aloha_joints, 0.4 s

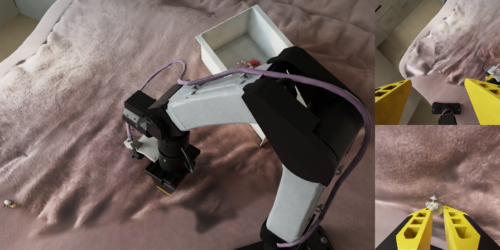R joints 36 95 51 -46 -3 -3, 207 -72 20, -3 4 -100, 62 -78 -5, 17. L joints 12 77 101 -85 5 11, 273 275 321, 49 2 -87, 0 -100 -2, 94. Camera -130 5 706, 56 -18 -81, -29 -96 1
[0.215, 1.349, 1.757, -1.478, 0.088, 0.189, 1.00, 0.621, 1.666, 0.894, -0.806, -0.052, -0.054, 0.18]

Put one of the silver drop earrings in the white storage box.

[0.215, 1.349, 1.757, -1.478, 0.088, 0.189, 1.00, 0.620, 1.670, 0.890, -0.801, -0.040, -0.055, 0.15]
